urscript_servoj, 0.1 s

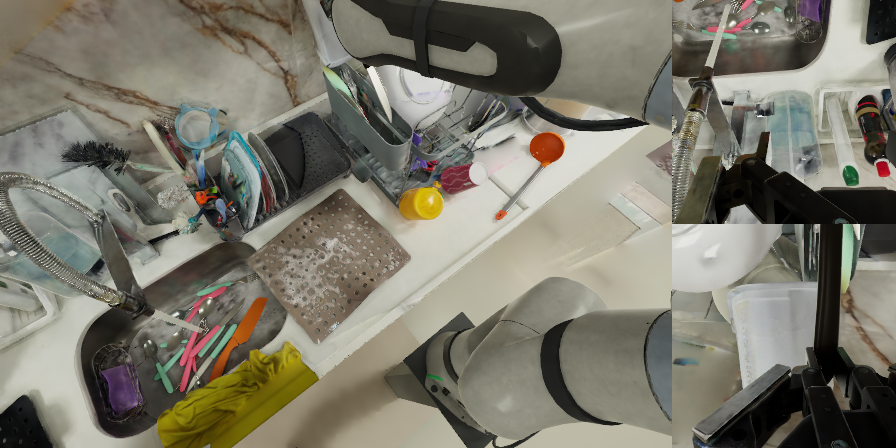R joints 6 -14 -15 -120 -12 144 0, 618 -420 654, 58 -17 -80, 9 99 -14, 18. L joints 5 -63 5 -159 2 125 9, 346 352 594, 48 2 -88, 2 100 3, 88. Camera 131 -47 1014, 36 -26 -90, -58 -81 0
servoj([0.1105, -0.2392, -0.2664, -2.1018, -0.2155, 2.5162, 0.0030]) # right
rq_move(203) # right
servoj([0.0796, -1.1044, 0.0952, -2.7698, 0.0336, 2.1763, 0.1566]) # left
rq_move(1) # left

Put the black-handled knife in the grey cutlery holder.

servoj([0.1091, -0.2546, -0.2648, -2.1197, -0.2184, 2.5173, 0.0021]) # right
rq_move(255) # right
